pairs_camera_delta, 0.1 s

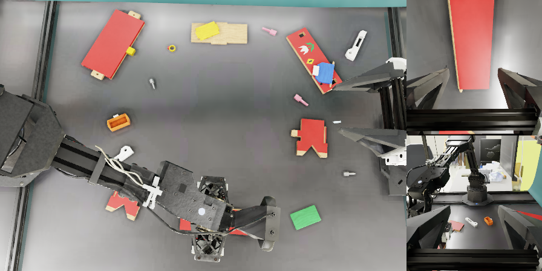R 209 -40 517, -99 -5 -9, 2 -96 27, 61. L 12 173 737, 1 25 97, -8 96 -25, 61. Camera 812, -1 -25 -97

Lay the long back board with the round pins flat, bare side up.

R: position x=+0 y=+0 z=+0 | L: position x=+1 y=+0 z=+3 rotation rx=-0.1 ry=+0.3 rz=+0.0
